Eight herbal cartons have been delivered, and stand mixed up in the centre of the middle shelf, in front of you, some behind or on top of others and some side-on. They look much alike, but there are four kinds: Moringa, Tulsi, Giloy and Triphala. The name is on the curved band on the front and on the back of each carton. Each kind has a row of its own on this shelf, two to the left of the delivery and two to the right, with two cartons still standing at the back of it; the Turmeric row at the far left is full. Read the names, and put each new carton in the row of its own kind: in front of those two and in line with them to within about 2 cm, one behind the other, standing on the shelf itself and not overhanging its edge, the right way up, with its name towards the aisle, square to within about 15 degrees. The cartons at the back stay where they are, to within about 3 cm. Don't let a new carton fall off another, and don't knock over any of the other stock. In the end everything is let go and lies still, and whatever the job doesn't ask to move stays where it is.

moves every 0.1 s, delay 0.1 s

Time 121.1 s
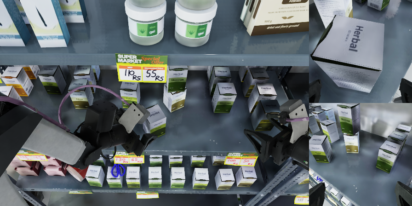C551 R564623332446531578582500557078 L494654349564552557567499425085

L489497498497476505500
L492494501497474504500
L494493503497473503500
L497491506498471503500
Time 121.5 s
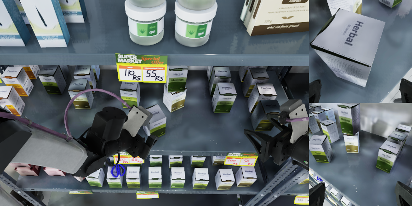C551 R564623332446531578582500557078 L495654346552556564579499438085

L498495506498470504500
L497501504498469505500
L495505502498468505500
L493508500498467505500
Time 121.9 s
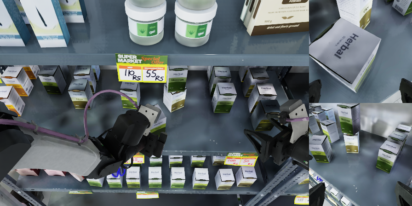C551 R564623332446531578582500557078 L500653346535558573590499457085

L494503499500467504500
L495499500502467503500
L494498500504469503500
L491499499505470504500
